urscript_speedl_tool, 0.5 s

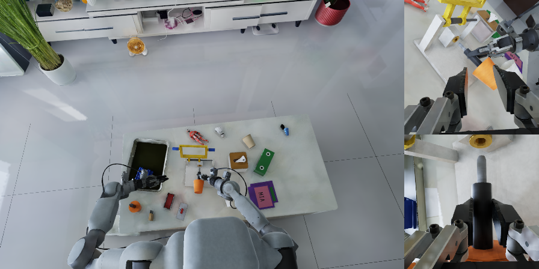R -29 1422 362, -61 68 40, 71 70 -12, 21. L -223 1302 317, 88 37 30, 48 -66 -58, 27. Camera 1474, -1 91 42, 100 1 0

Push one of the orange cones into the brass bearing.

speedl(in_tool([0.033, -0.007, 0.004, -0.01, -0.03, 0.02]), a=5) # right
rq_move(255) # right
speedl(in_tool([0.000, 0.000, 0.000, 0.00, 0.00, 0.00]), a=5) # left
rq_move(187) # left
